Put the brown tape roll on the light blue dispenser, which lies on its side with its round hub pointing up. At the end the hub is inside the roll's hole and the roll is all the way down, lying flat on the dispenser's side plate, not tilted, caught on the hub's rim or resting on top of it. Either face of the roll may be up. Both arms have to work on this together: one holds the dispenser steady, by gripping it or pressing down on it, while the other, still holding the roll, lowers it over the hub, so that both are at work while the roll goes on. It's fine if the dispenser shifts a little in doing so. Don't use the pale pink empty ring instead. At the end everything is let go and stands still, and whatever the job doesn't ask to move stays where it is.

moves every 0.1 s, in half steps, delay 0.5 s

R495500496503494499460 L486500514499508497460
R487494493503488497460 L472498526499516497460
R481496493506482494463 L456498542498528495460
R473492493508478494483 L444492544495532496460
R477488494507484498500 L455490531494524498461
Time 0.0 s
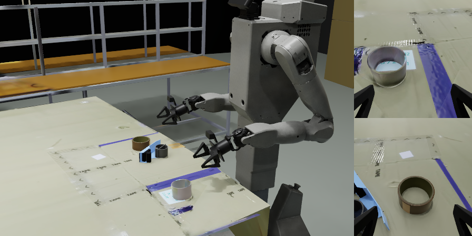C520 R475687742412535469466497594089e627678789 L520692627413540472468498595089e668676683

R477490494507484498500 L456492529494522498477
R478496490506480496500 L449496541495528496500
R481498493506482496500 L459498539498526495500
R476494496507484498500 L455488525494524498500
R477498492508480496500 L449492535493528495500
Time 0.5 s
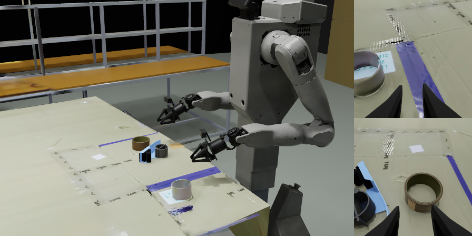C520 R474689740419542459453496588037e621679796 L513693636411544488486499599013e665678673

R479498493505482498500 L458496536495524496500
R475496498507482498500 L452488528494522498500
R479500493508480494500 L448494533495526496500
R483500494508484496500 L458500534497524497500
R478496496507484498500 L451488525494522500500
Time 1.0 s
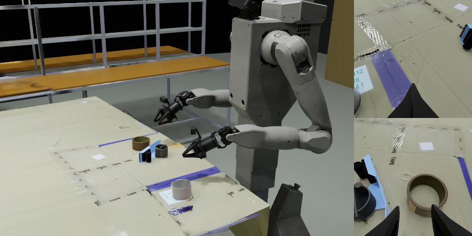C520 R471690738428548449440495580037e610679805 L503694646412548506508501600000e657681661

R482504491506478496500 L448492535495528496500
R484506492506482496500 L458498536497524497500
R477500500507484498500 L450488523496522501500
R480502497508480496500 L448494535495528496500
R483502494506484496500 L456500533495524496500
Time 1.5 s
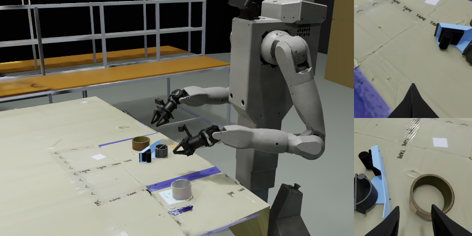C520 R467692737440554442428494569037e597677815 L493694656418551524529502596000e645683648

R478502501507484498500 L447486524494522500500
R482504496508480496500e434472536 L444492533494528498500
R487504495508482496500e444474533 L456502533497524497500
R477498505507484498500 L447490524496520501500
R479500499505484498500 L448492528496524499500
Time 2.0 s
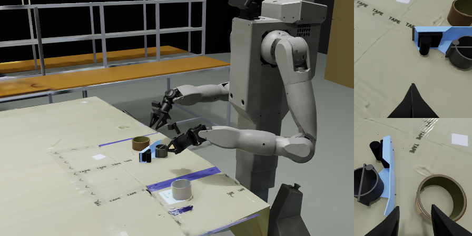C520 R466696734454561435417496555037e585673823 L484696668429556542551500586000e631682637

R485506495505484498500 L455500537497524497500
R484500498504486499500 L455488520497518501500
R485498499504488499500 L462490516497514501500
R485498499504492499500 L471496522498514499500
R487496500504494501500 L476494521497512501500
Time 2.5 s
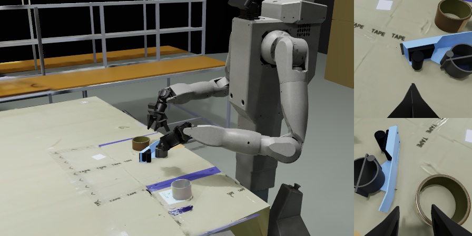C520 R464699734468567433409499542037e573669829 L475697676441559554567500574000e614679631

R490498499502494501500 L478492515497508501500
R492496499 L485492507
R492496499501496503500 L487494508499506502500
R492494497 L489498513500508500500
R492496497502494501500 L485496514500508500500
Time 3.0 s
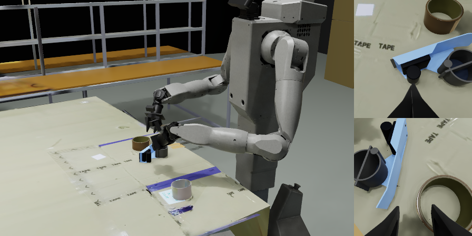C520 R463701733478570432405501532037e565666831 L468699682451562561578499563000e601676628

R492496497e478488507 L481492512499506502500
R490494499 L486492510
R491492501 L492492506
R492492499 L496492505
R494492498 L496494505
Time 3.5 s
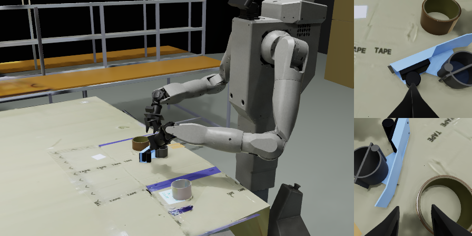C520 R463702733481571432404502529037e563664831 L466699684455563563581498559000e597675628

R494492498 L496494505
R494494498 L497494503
R496496499 L497496501
hold
hold
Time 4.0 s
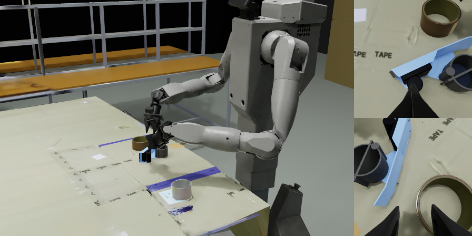C520 R462703733482572433404502527037e561663832 L464699685456563564582499558000e594674628

hold
hold
R498512493 L495508509
R495524485 L491518520
R493536483 L489530524
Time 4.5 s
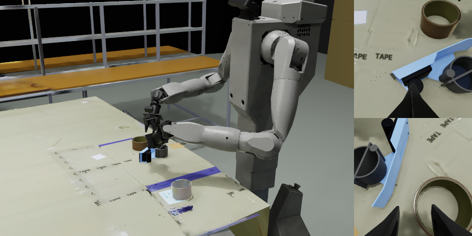C520 R461702733481571432404501527037e560663832 L464698685456563564582499557000e594674629

R495536483 L492534523
R496530488 L493530513
R498526493 L496522505
R497522497 L499516502
R497518497 L500514500
R499512496 L502512501
R499510496 L504512499
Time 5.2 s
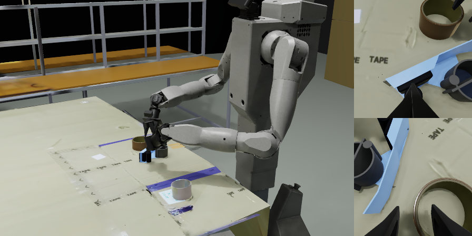C520 R461708730482571432404501527037e560665830 L462704689456562564582499557000e592675632

R499510497 L507514498
R501510498 L505512498
R501506498500500500463 L508516496
R501502498500500500463 L508518494
R501502498500500500478 L508514494
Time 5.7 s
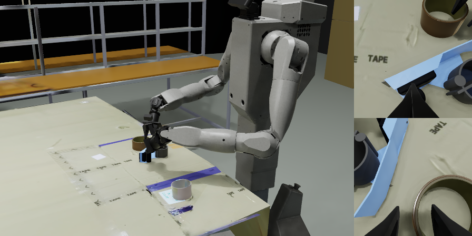C520 R460712730482571432404501527037e560666828 L461706689456562564582499557000e592676633

R501502498500500500495 L506510496
R501502498501500498495 L503506497
R501502498501500498495 L503506497
L503506499
L503504499
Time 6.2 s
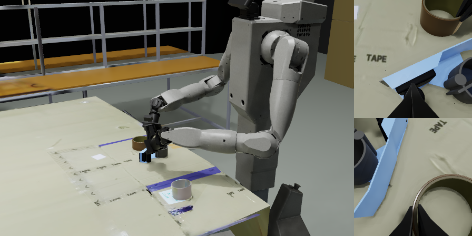C520 R460713730481571432404501527006e560666828 L462707690456562565582500557000e592676633

L503504497
L503504499
L503504499
hold
hold
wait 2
